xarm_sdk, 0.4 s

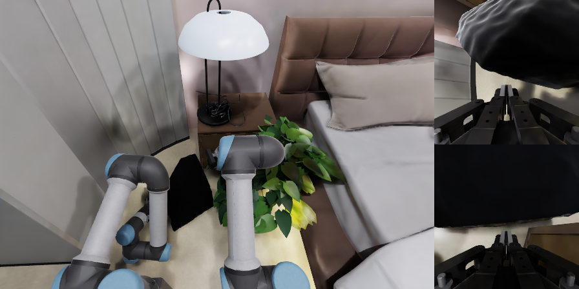R 695 -9 112, 9 45 -89, 90 34 26, 1. L 461 285 110, 82 -26 -52, -57 -22 -79, 1. Camera -105 -23 1187, 68 -3 -73, -4 -100 0
right.set_servo_cartesian([695.1, -8.9, 111.5, 163.7, -21.9, 117.0])
right.set_gripper_position(12)
left.set_servo_cartesian([461.1, 285.2, 110.5, -123.1, -19.3, -95.4])
left.set_gripper_position(13)

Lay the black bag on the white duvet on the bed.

right.set_servo_cartesian([694.7, -6.2, 84.2, 163.6, -21.9, 117.0])
right.set_gripper_position(4)
left.set_servo_cartesian([461.2, 282.2, 81.0, -123.2, -19.3, -95.3])
left.set_gripper_position(2)
